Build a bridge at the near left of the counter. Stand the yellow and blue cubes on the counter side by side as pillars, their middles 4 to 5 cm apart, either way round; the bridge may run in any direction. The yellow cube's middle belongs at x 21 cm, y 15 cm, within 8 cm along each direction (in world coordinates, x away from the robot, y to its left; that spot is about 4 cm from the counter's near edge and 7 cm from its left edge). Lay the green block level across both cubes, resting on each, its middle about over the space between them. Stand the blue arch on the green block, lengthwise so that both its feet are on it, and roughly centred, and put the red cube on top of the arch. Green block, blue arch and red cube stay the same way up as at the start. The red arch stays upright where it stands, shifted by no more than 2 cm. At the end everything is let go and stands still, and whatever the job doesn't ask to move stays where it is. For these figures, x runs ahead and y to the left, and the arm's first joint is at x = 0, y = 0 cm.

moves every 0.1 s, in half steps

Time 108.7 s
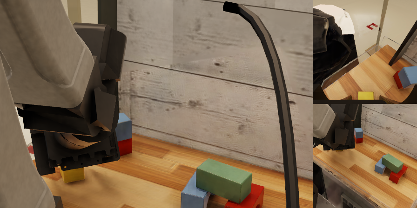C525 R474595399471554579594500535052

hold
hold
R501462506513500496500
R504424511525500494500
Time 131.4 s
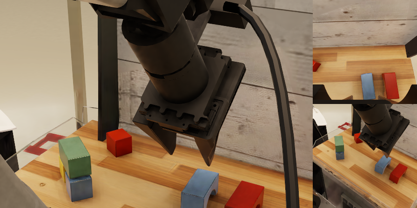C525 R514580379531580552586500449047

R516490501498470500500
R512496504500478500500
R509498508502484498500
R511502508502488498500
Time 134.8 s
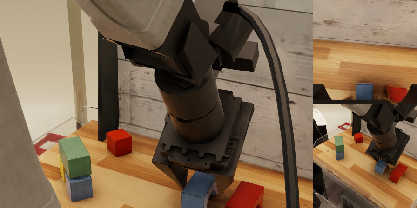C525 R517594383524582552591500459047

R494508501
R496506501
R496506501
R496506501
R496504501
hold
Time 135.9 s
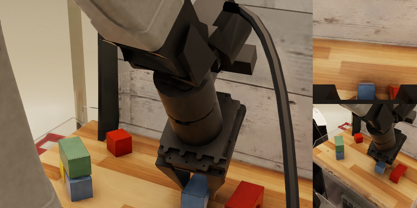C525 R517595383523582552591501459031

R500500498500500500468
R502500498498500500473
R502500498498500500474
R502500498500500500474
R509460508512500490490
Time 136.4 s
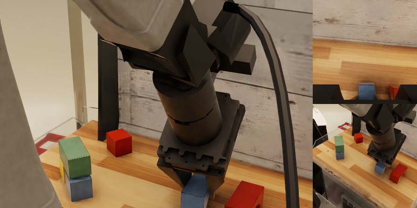C525 R517595384523582552591501459028

R515422517524502480490
R503390529528496476490
R489380541526492480490
R459406538512478488490
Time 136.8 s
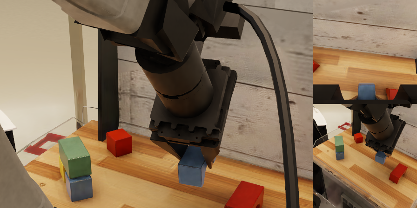C525 R515584386527575560593497462028

R447416540508470489490
R437426536508464489490
R434430534508462491490
R432440533505460495490
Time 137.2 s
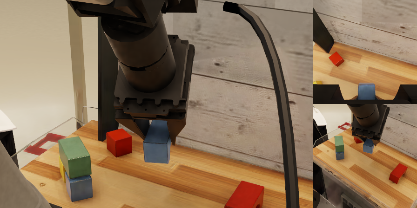C525 R503579389516577561598495480028

R429448535502460498490
R434454534502460500490
R434460532502458502490
R438468530500458502490
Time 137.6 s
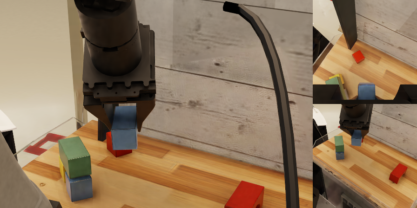C525 R492576391504580560600496499028

R439474528498456502490
R440470529500456502490
R443464527502456502490
R447462528504458503490
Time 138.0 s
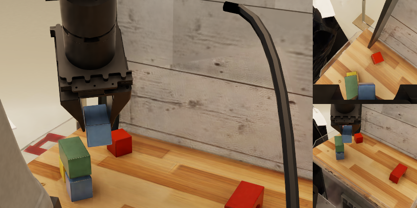C525 R483576392491584554598498520028

R451464526506460503490
R458482521506468503490
R465496516504476503490
R473496514504484503490
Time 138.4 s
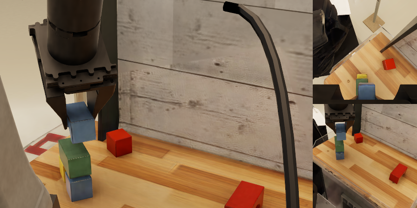C525 R478576394484585550595499533028

R482502509504490503490
R489506506504494503490
R492512501502494502490
R491518494497496504490
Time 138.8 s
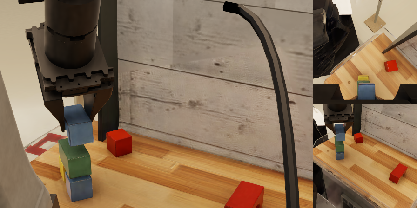C525 R477577394483585550594499534028

R492514499
R494512501
R495512503
R493512503
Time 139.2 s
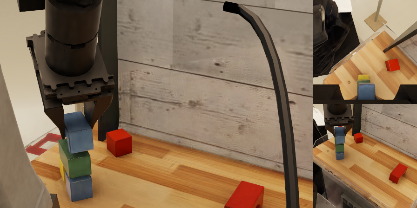C525 R477579394483585550594499534028

R493512503502498502490
R493506503
R494502501
R494500501
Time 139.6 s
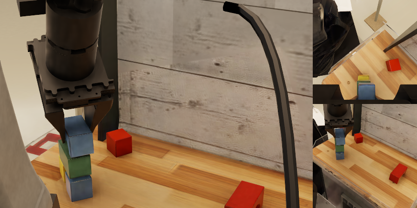C525 R477581394483585550594499534028

R495500503
R495500503
R494500501
R494500501
R494500499
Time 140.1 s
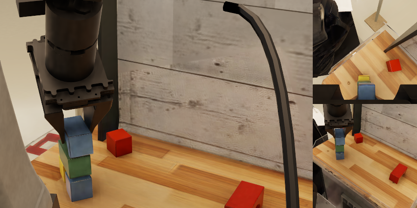C525 R477581394483585550594499534028

hold
hold
hold
hold
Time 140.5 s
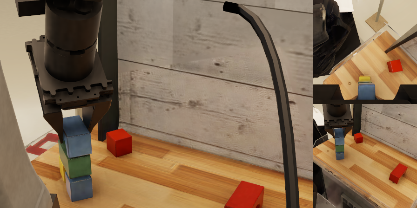C525 R476581394482585550594500535028

hold
R500498500500500500525
R502498500500500500525
R502498502500500500523
hold
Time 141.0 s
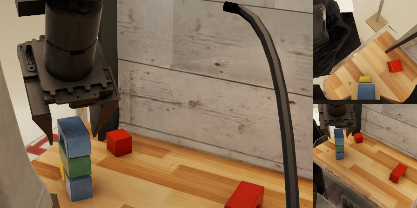C525 R476581394482585550594500535052

hold
hold
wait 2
R502458502517500497500
R502420502533500495500
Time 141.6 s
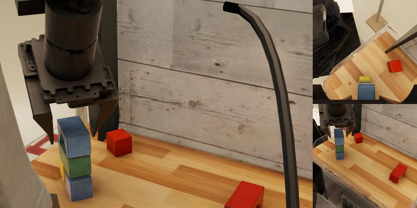C525 R476579394482583553594499535051

R512388516539494498500
R524382526535490500500
R538438541521484506500
R548482551519480507500
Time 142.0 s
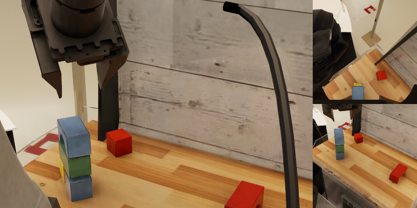C525 R480566398479574564593495537051

R548520540514480511500
R543526532514482511500
R534524526518482511500
R527536521516482513500
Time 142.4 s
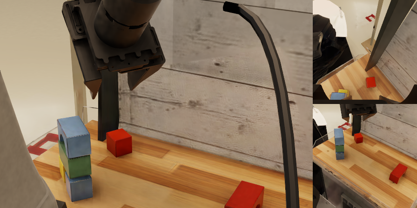C525 R489570405471567569591496542051

R516546515513484516500
R510546514513484516500
R502540512515486517500
R498538510518486515500
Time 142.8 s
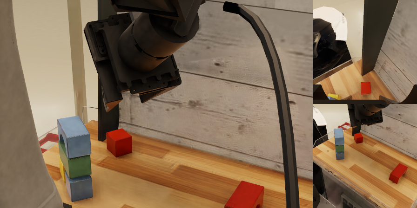C525 R492576409463558572588498547051

R497536506516488515500
R500534500514492514500
R500524498508494512500
R495520495504496511500
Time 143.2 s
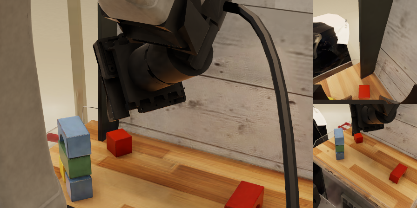C525 R493581411457550575586500550051

R492518501505496509500
R492520501503498507500
R493520495499500508500
R493520495497500504500
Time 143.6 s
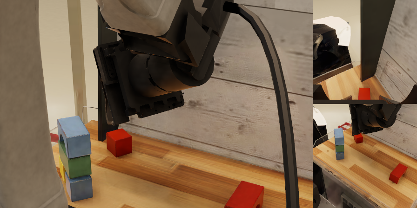C525 R492582412454547576585499552051

R494522497
R494522499496502499500
R495520495494502501500
R495516495494502501500
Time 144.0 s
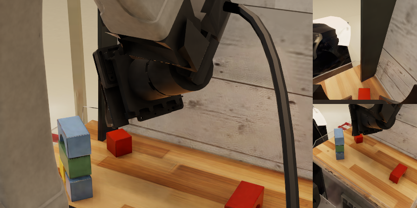C525 R492583413454546576585499552051

R499514494494504499500
R499514494494504499500
R499512494
R501512494
R501510496
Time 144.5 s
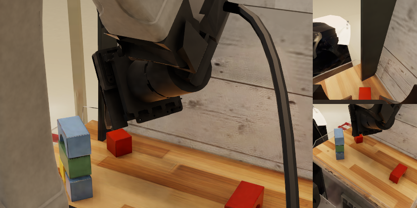C525 R492584412455547576586500552051

R501508496
R500504498
hold
hold
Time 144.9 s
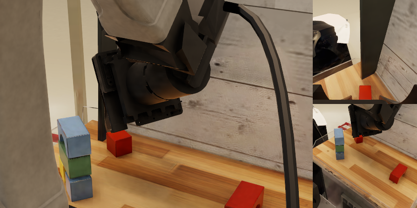C525 R492585412456549575586500551051

hold
R495512503500500502500
R493526507497500504500
R488538508
R488540508
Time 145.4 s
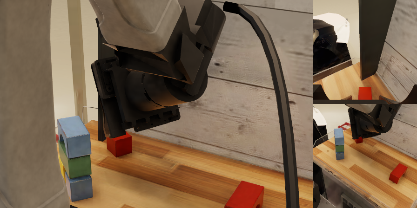C525 R491589413455548575586501551051

R493526505
R495520507500500502500
R497518508
R495518507
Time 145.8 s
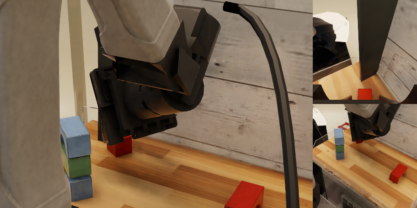C525 R490592415455548575586501551051

R493520503
R495518507
R495516505
R495514505500500500500
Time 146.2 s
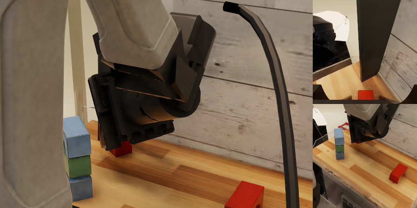C525 R489594416454548575586501551051

R497512506
R497510504
R500508500
R500506500
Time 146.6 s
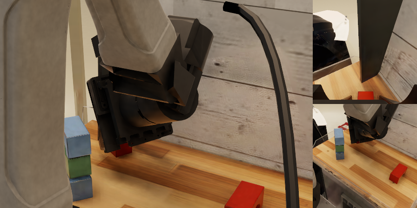C525 R489595417455548575586501551051

hold
hold
hold
hold
hold
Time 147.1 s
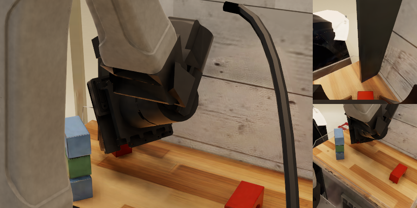C525 R489596417455548575586501551051

hold
hold
R500500500500500500460
R500500500500500500460
R500498500500500500464
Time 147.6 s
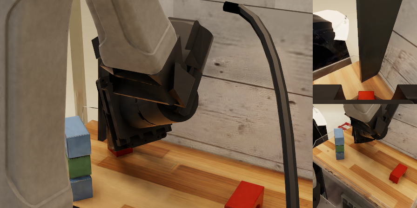C525 R489596417455548575586501551025

R500498500500500500477
R500498500500500500477
R500500500500500500477
R505454509513500492490
R509408518527500486490
R508362513531502485490
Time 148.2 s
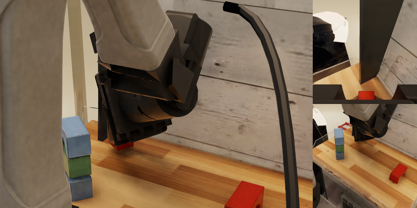C525 R489591417456545578586496551025

R505334509529506487490
R491368482515510492490
R484400465507514495490
R476424449500516500490
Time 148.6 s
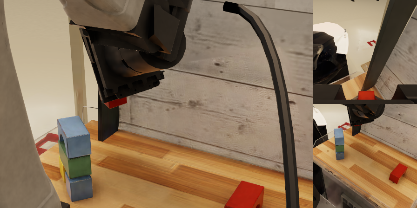C525 R487573413461542582588491547025

R481452454498514502490
R478462450496514501490
R473464443493514503490
R472462447496512501490
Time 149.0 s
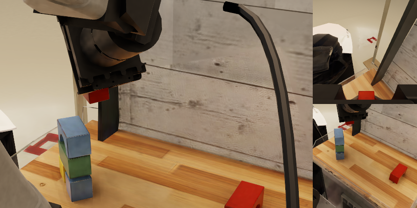C525 R482567403465546582591495542025

R479460458500512500490
R480470460498512502490
R481482458495512503490
R481490458496512501490
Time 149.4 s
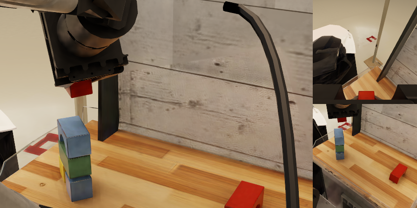C525 R477563397468547582592497538025

R488510474496510501490
R494526489498508502490
R501524496498506502490
R500522498496504501490
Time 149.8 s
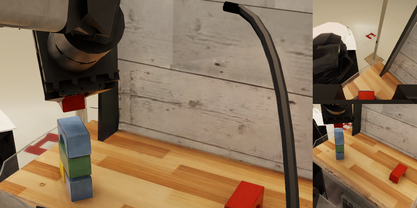C525 R476567394470549582594498535025

R502518502
R502522502498500502490
R500522498496500501490
R500514500
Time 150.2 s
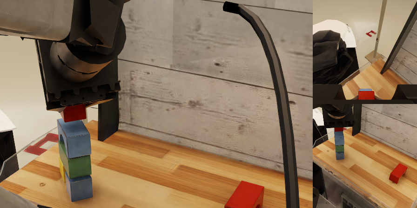C525 R476571394470551581594500534025

R500510500
R500512500
R500514500
R500510500
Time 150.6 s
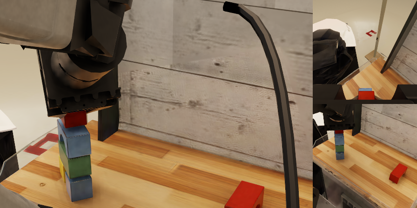C525 R476573395470551581594500534025

R500508500
hold
hold
hold
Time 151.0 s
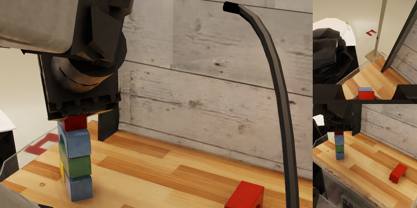C525 R476574395470551581594500534025

hold
hold
R500498500500500500528
R500498500500500500528
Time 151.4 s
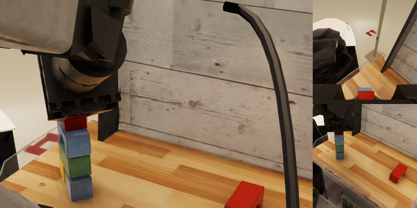C525 R476574395470551581594500534036

R500498500500500500526
R500498500500500500505
hold
hold
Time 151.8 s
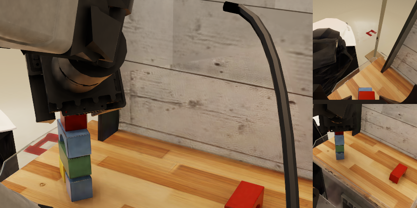C525 R476574395470551581594500534051

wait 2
R500476500509500497500
R500456500517500495500
R505422497521500493500
R507402493521498493500
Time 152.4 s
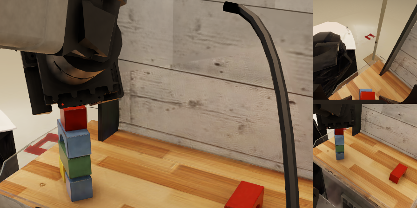C525 R476569393471548583594497534051

R513404480504498499500
R521404469491498503500
R517428481
R510448504507494497500
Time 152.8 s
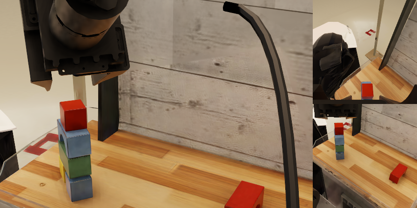C525 R478559388472553580595502532051

R503470509509494497500
R501478506506496499500
R503478507506496499500
R503478507506496499500
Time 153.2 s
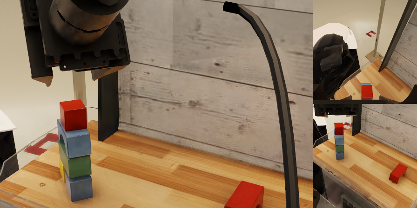C525 R478558388471552580594501534051

R503480507
R501486504
R500494502
hold
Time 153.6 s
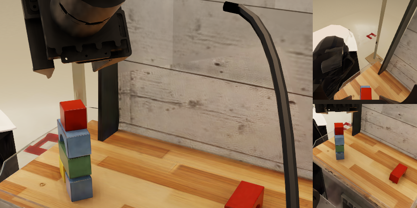C525 R478556389470550581594500535051

hold
hold
hold
hold
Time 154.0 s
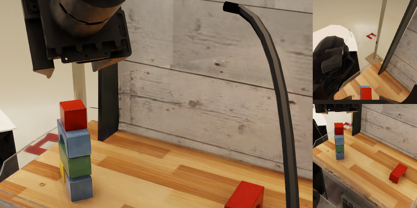C525 R478556389470550581594500535051

hold
hold
hold
hold
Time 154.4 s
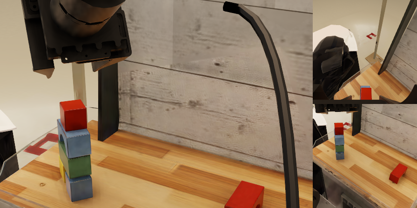C525 R478556389470550581594500535051

hold
hold
hold
hold
